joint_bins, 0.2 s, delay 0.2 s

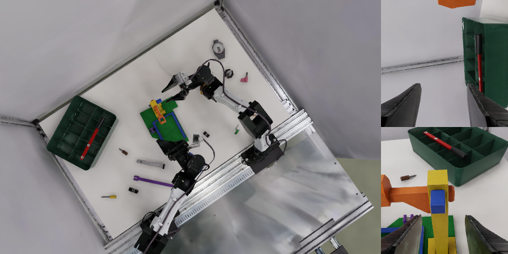R joints 11 116 76 42 -70 3, 453 -58 228, 16 99 1, 99 -16 -1, 45. L joints -65 86 54 1 -63 61, 293 69 239, 97 2 -22, -22 -4 -97, 44. Camera 205 -15 1425, 6 -4 -100, -56 -83 0

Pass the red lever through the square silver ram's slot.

129 127 128 128 129 128 133 146 134 144 119 156 134 131
